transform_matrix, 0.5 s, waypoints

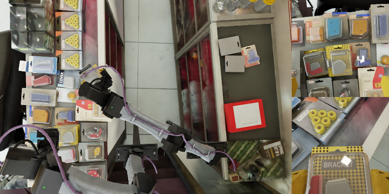R 373 369 150, 61 40 -68, 56 -83 1, 70. L 104 505 315, 4 48 -88, 100 -9 0, 92. Camera 273 188 974, 1 -6 -100, -1 -100 6
right matrix: 0.561 0.560 0.610 0.373 0.387 -0.829 0.404 0.369 0.732 0.009 -0.682 0.150; gripper: 0.070
left matrix: 0.079 0.996 0.039 0.104 0.872 -0.088 0.481 0.505 0.483 -0.004 -0.876 0.315; gripper: 0.092

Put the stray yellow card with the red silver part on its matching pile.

right matrix: 0.545 0.575 0.610 0.376 0.363 -0.818 0.446 0.385 0.756 -0.022 -0.654 0.141; gripper: 0.046
left gripper: 0.093
